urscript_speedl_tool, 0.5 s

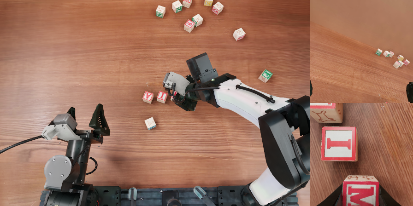R 64 761 267, -46 87 18, 37 1 93, 29. L -199 606 174, 6 9 99, 92 -39 -3, 91. Camera 783, -2 95 30, 100 2 0

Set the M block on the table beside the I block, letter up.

speedl(in_tool([-0.003, -0.001, 0.004, 0.00, -0.01, 0.01]), a=5) # right
rq_move(129) # right
speedl(in_tool([0.000, 0.000, 0.000, 0.00, 0.00, 0.00]), a=5) # left
rq_move(0) # left
